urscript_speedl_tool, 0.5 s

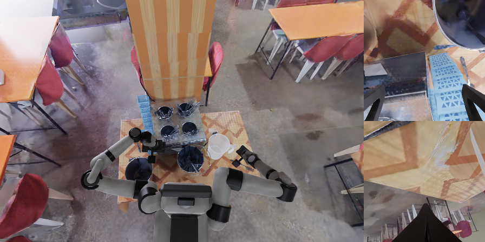R 448 1272 482, 13 86 49, -74 -25 63, 0. L -149 1130 434, -1 100 1, -100 -1 2, 89. Camera 1398, 1 87 50, 100 -2 0

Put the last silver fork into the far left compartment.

speedl(in_tool([0.031, -0.028, 0.030, -0.01, 0.01, -0.07]), a=5) # right
rq_move(255) # right
speedl(in_tool([0.000, 0.000, 0.000, 0.00, 0.00, 0.00]), a=5) # left
rq_move(1) # left
